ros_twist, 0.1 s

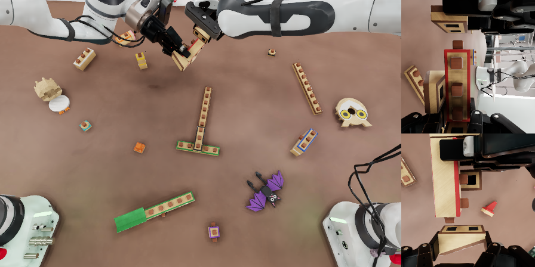R 640 -16 184, 23 24 -94, 52 79 32, 64. L 538 43 174, -51 -80 -31, -23 -22 95, 32. Camera 5 1 790, 37 -2 -93, 2 -100 3

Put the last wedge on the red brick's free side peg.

right_twist: {linear: {x: 0.001, y: 0.000, z: 0.004}, angular: {x: 0.00, y: 0.00, z: 0.00}}
right_gripper: {position: 0.024}
left_twist: {linear: {x: 0.000, y: 0.000, z: 0.000}, angular: {x: 0.00, y: 0.00, z: 0.00}}
left_gripper: {position: 0.000}
